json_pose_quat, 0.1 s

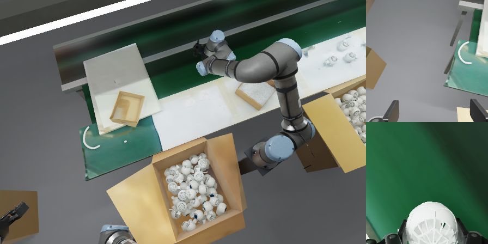R 699 -552 49, 12 19 -97, 69 -73 -5, 61. L 372 537 544, 49 0 -87, 2 -100 1, 87. Camera 81 22 1379, 26 -18 -95, -57 -82 0
{"right": {"position": [0.699, -0.552, 0.049], "rotation": [0.065, -0.924, -0.365, -0.093], "gripper": 0.061}, "left": {"position": [0.372, 0.537, 0.544], "rotation": [0.002, 0.968, 0.013, 0.252], "gripper": 0.087}}

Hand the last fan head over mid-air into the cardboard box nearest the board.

{"right": {"position": [0.698, -0.416, 0.070], "rotation": [0.140, -0.885, -0.411, -0.170], "gripper": 0.020}}
